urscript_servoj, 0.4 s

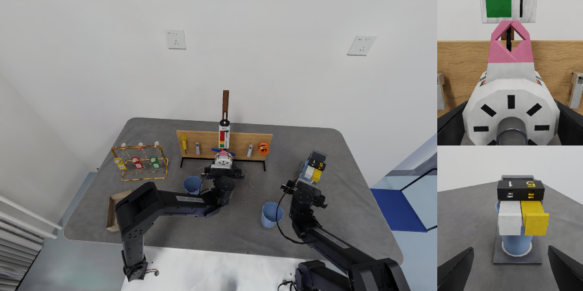R joints 13 65 16 33 38 12, 331 -341 146, 86 -44 -26, -46 -89 0, 69. L joints -54 106 55 42 -55 -8, 387 10 192, 99 1 -11, 1 -100 1, 74. Camera -101 2 845, 67 4 -75, 7 -100 1
servoj([0.2214, 1.1344, 0.2739, 0.5763, 0.6594, 0.2056]) # right
rq_move(61) # right
servoj([-0.9381, 1.8455, 0.9623, 0.7346, -0.9547, -0.1391]) # left
rq_move(46) # left

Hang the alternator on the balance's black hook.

rq_move(60) # right
servoj([-0.8979, 1.9149, 0.9911, 0.7624, -0.9265, -0.1354]) # left
rq_move(81) # left
